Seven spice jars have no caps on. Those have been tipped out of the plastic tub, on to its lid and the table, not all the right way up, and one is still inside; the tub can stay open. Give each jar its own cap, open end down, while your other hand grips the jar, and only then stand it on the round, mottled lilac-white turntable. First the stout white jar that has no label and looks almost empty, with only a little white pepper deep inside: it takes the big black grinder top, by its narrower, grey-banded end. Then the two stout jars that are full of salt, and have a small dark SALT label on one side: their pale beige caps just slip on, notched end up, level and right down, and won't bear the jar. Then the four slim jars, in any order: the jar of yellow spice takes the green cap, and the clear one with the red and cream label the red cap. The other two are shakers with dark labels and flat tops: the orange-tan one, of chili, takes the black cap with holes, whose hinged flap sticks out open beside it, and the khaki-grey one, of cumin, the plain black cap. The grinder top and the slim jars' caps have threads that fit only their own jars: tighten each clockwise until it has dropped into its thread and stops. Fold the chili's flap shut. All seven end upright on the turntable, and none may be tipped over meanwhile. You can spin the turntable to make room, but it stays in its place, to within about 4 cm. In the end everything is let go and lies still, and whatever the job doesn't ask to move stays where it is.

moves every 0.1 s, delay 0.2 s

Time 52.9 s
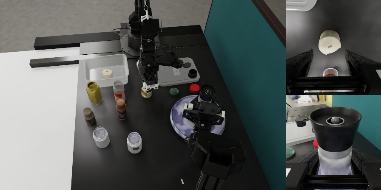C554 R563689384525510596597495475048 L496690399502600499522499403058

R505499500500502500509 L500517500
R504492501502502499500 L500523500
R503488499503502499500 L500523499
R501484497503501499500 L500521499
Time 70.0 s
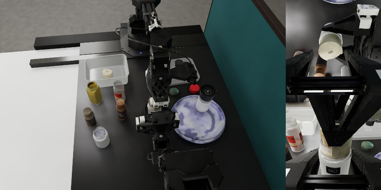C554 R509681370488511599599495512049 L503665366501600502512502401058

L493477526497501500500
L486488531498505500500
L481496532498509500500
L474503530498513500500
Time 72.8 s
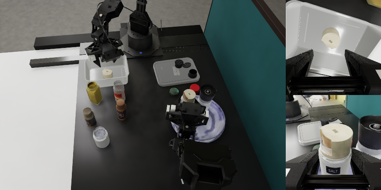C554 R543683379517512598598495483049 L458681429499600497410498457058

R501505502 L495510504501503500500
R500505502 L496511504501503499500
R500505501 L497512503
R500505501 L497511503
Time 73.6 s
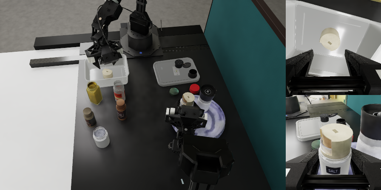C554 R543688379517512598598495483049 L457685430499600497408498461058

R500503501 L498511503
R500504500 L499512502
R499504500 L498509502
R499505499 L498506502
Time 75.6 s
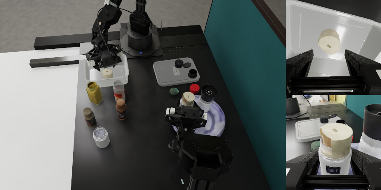C554 R544689380517511598598495483053 L456690430499600498408498462058

R500492497 L502524499
R499489494 L501521499
R498483486 L501514499
R497479479 L501509500
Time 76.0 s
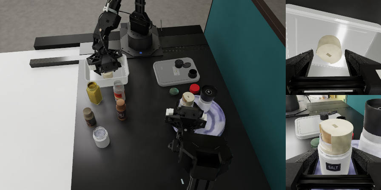C554 R544690379517512598598495483058 L456698430499600498407499464058

R494478472 L501504500
R492479467502499500500
R485483468502497499500
R479487471502495499500
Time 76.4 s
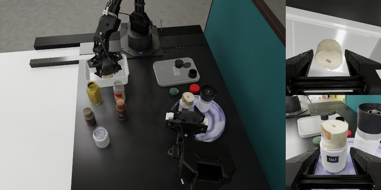C554 R542686371517513598598495483058 L456700430499600498407499464058

R471491476502493500500
R465493479501491500500
R462494480501490500500 L501500501500501500460
R461495481502490500500 L500500500500501500460
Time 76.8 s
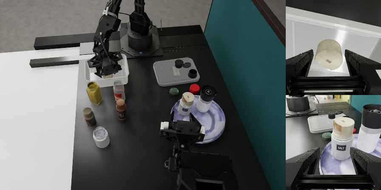C554 R535683361512512599599494489058 L457701430499600498407499464058

R462496481501489500500 L500499500500500500460
R462497481501489500500 L500498500500500500460
R463497481501489501500 L500490499500500500460
R462497481501489501500 L500481499
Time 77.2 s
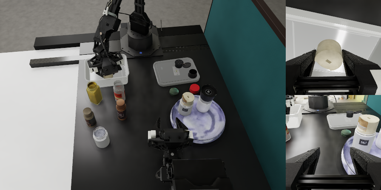C554 R521682355499512599600494502058 L457701430499600498406499465046

R465497482501489501500 L502469494499497501490
R468497483501490501500 L504460488498494501490
R476498487501492501500 L505462487498493501490
R478498488501492501500 L508463484498490501490
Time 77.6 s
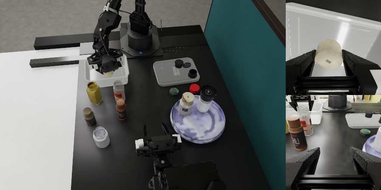C554 R508682349485511598599494516058 L458695431500600500407500464046

R478498488500492501500 L510461482498488501490
R476499487500492501500 L513459479498486501490
R483499490500495501500 L509470484499490501490
R483499490500495501500 L510470483499490501490
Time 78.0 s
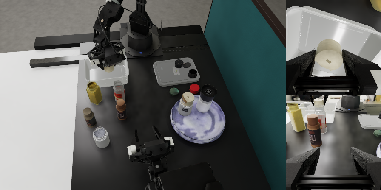C554 R499682345475511596597494525058 L460683427500600499411500454046

R482499490500494501500 L510466481498488501490
R478499488500492501500 L514460479498486501490
R484499490500494501500 L511469483498489501490
R478498487500492500500 L513471481498486501490
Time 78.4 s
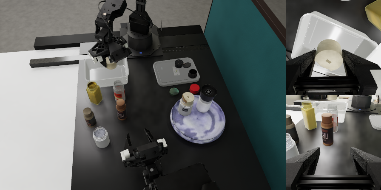C554 R492682341468511594594494533058 L463673422500600500418500443046

R471498484501490501500 L515470477498482501490
R463499480500487501500 L522473471498479501490
R462501480500487500500 L525479467498478500490
R468503485500489500500 L527487465499478500490
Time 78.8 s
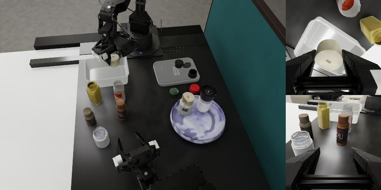C554 R483681337458511590590494543058 L467664415500600499429500429046

R473505491499491500500 L528491465499479500490
R482504497500495500500 L529494465498479500490
R488502500500497501500 L529494464498479500490
R491501502 L529495464498480500490
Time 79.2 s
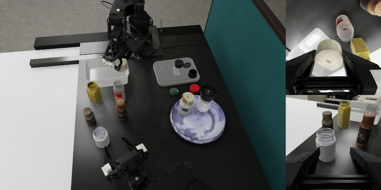C554 R472683331447512584584494554058 L475661404501600500450500414046

R492501504500498501500 L530495465499481500490
R492502505 L530495465499481500490
R493502505 L530494465498482500490
R493503506 L530494465498482500490
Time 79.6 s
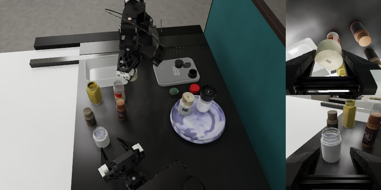C554 R469684331444512582582494557058 L483661391501600500471500404046

R492502506 L530493465498483500490
R494501504 L521493477498489500490
R495500505 L518493480498490500490
R495501505501499501500 L517492479498490500490
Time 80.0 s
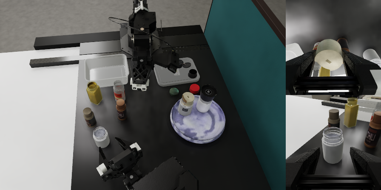C554 R467685332444512582582494557058 L492661379501600501491501400046

R495501505 L516493482498491500490
R496501506 L513492487498493500490
R496501508 L509492490498495500490
R497501507 L508492491498496500490
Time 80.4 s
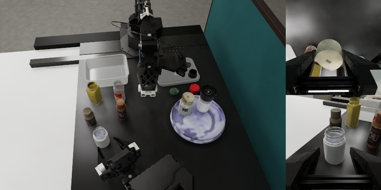C554 R466686333443512581581494558058 L496661373501600501500501400046

R499499504 L508492492497496500490
R500498504 L509492492497496500490
R500498504 L509491492498496500490
R500498503 L509492491498496500490
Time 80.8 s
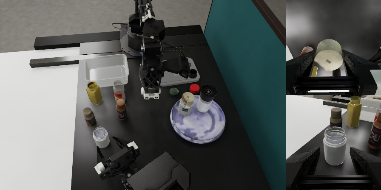C554 R465687334443512581581494558058 L498661370501600501504501400046

R500498503 L509492492498496500490
R500498503 L508491491497496500490
R501499502 L508492492498496500490
L508491492498496500490
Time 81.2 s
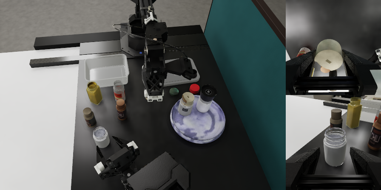C554 R465686334443511581581494558058 L500661368501600501507501400046

L508491492498496500490
L507491495497496500490
L506491496497497500490
L504491497497498500490
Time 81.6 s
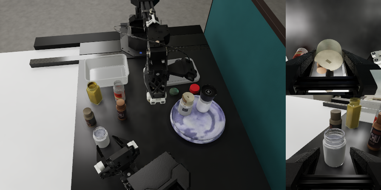C554 R465686335443511581581494558058 L501661366501600501510501400046

L503491498
L503491498
L503491498
L503492498
L501493499
L501494500
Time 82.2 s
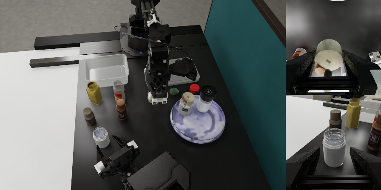C554 R465686335443511581581494558058 L502661365501600500511500401046

L500495500
L500496500
L500497500
hold
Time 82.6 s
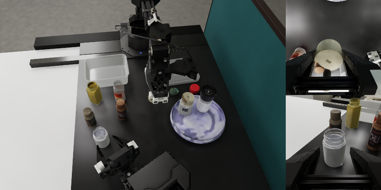C554 R465686335443511581581494558058 L503660365501600499512499401046

hold
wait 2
R498503503
R496506505
R491510511
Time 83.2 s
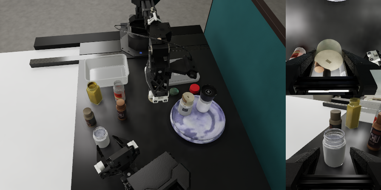C554 R465686335443511581581494558058 L503659365501600499512499401046

R487513517
R484512521
R484510522
R487507518
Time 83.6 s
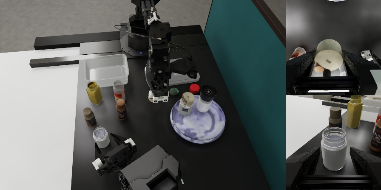C554 R462690340443511581581494558058 L503659365501600499512499401046

R489504514
R494501508
R497501503
hold
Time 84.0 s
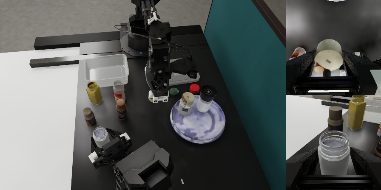C554 R457692346443511581581494558058 L503659365501600499512499401046

hold
hold
hold
R499499500500500500460
R499499500500500500460
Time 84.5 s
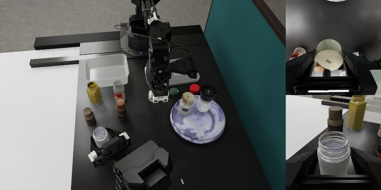C554 R457693346443511582582494558058 L503659365501600499512499401046

R499499499500500501460
R500499499500500500460
R499499500500500500460
R499499499
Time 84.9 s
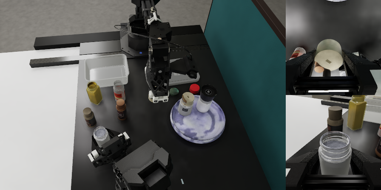C554 R457693346443511582582494557048 L503659365501600499512499401046

R499499499
R501491500
R502484500
R510473504501503501490
R518468508501505501490
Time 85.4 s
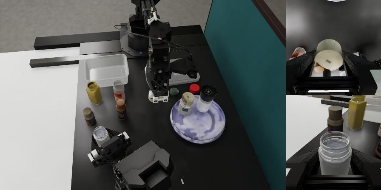C554 R457692346443512581581494558048 L503659365501600499512499401046

R529472514501508501490
R538480518501511501490
R543489519501512500490
R544494519501512500490
